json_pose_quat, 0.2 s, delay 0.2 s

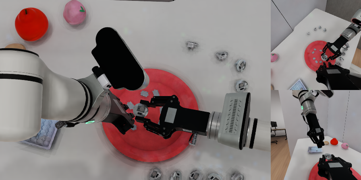R 315 22 126, 26 93 -26, 96 -27 0, 31. L 297 60 171, 21 -31 -93, -82 -57 0, 15. Camera 109 38 780, 36 1 -93, 2 -100 0
{"right": {"position": [0.315, 0.022, 0.126], "rotation": [0.366, -0.633, -0.482, -0.484], "gripper": 0.031}, "left": {"position": [0.297, 0.060, 0.171], "rotation": [0.091, 0.869, -0.456, 0.170], "gripper": 0.015}}

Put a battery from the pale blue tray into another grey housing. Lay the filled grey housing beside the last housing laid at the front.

{"right": {"position": [0.309, 0.023, 0.123], "rotation": [0.360, -0.641, -0.485, -0.474], "gripper": 0.018}, "left": {"position": [0.296, 0.071, 0.168], "rotation": [0.088, 0.869, -0.457, 0.169], "gripper": 0.014}}
